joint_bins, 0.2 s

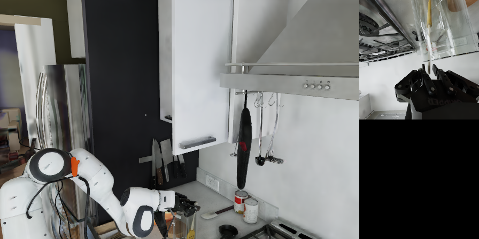R joints -94 -23 89 -148 -1 215 39, 640 -42 222, 90 -21 -38, 31 93 20, 31. Camera -115 -750 835, 67 72 -21, 73 -68 0

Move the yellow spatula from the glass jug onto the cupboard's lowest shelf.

127 129 129 128 128 129 128 76
